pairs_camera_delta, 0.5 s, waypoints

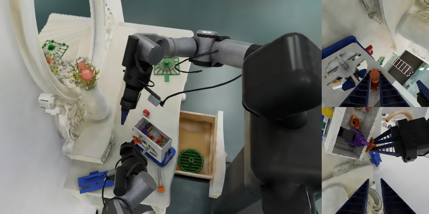R -136 52 967, -23 87 44, -10 43 -90, 26. L -105 141 1015, -14 -37 92, -57 -73 -38, 18. Camera 1124, 0 -49 -87

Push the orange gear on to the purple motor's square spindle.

R: position x=+0 y=+0 z=+0 rotation rx=+0.1 ry=-0.5 rz=-0.2 grip=-1 | L: position x=+5 y=-5 z=+2 rotation rx=-0.4 ry=-0.3 rz=+0.0 grip=-18
